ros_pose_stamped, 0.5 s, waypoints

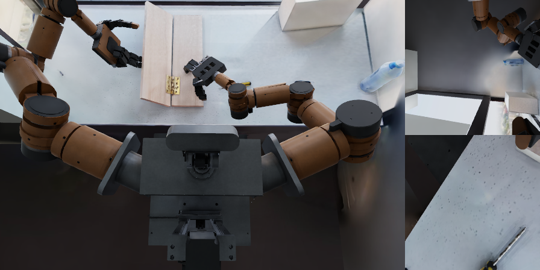R 377 -15 44, -42 -16 -89, -91 5 41, 150, tips -94 -45 167, -184 -202 103, -162 -227 95, -37 -90 43, -19 -109 35. L 517 282 253, 19 -97 18, -66 -26 -70, 151, tips -94 46 167, -186 209 109, -163 233 105, -37 91 42, -19 109 35. Camera -162 4 1267, 23 -1 -97, 0 -100 1
right_pose: {position: {x: 0.3769, y: -0.0150, z: 0.0442}, orientation: {x: 0.683, y: -0.693, z: -0.091, w: 0.210}}
right_gripper: {position: 0.1500}
right_thumb: {thumb_x: -0.0941, thumb_y: -0.0455, thumb_z: 0.1671}
right_index: {index_x: -0.1838, index_y: -0.2020, index_z: 0.1030}
right_middle: {middle_x: -0.1624, middle_y: -0.2270, middle_z: 0.0951}
right_ring: {ring_x: -0.0371, ring_y: -0.0903, ring_z: 0.0428}
right_little: {little_x: -0.0189, little_y: -0.1091, little_z: 0.0351}
left_pose: {position: {x: 0.5166, y: 0.2819, z: 0.2527}, orientation: {x: 0.298, y: -0.566, z: 0.736, w: 0.220}}
left_gripper: {position: 0.1510}
left_thumb: {thumb_x: -0.0944, thumb_y: 0.0461, thumb_z: 0.1668}
left_index: {index_x: -0.1860, index_y: 0.2089, index_z: 0.1092}
left_middle: {middle_x: -0.1627, middle_y: 0.2332, middle_z: 0.1046}
left_ring: {ring_x: -0.0372, ring_y: 0.0907, ring_z: 0.0419}
left_little: {little_x: -0.0186, little_y: 0.1091, little_z: 0.0352}

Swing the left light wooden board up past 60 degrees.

right_thumb: {thumb_x: -0.0940, thumb_y: -0.0457, thumb_z: 0.1670}
right_index: {index_x: -0.1841, index_y: -0.2024, index_z: 0.1032}
right_middle: {middle_x: -0.1626, middle_y: -0.2273, middle_z: 0.0954}
right_ring: {ring_x: -0.0375, ring_y: -0.0906, ring_z: 0.0420}
right_little: {little_x: -0.0193, little_y: -0.1093, little_z: 0.0343}
left_pose: {position: {x: 0.5167, y: 0.2370, z: 0.2964}, orientation: {x: 0.295, y: -0.567, z: 0.737, w: 0.221}}
left_thumb: {thumb_x: -0.0941, thumb_y: 0.0461, thumb_z: 0.1668}
left_index: {index_x: -0.1862, index_y: 0.2090, index_z: 0.1092}
left_middle: {middle_x: -0.1628, middle_y: 0.2332, middle_z: 0.1042}
left_ring: {ring_x: -0.0373, ring_y: 0.0908, ring_z: 0.0418}
left_little: {little_x: -0.0187, little_y: 0.1092, little_z: 0.0350}
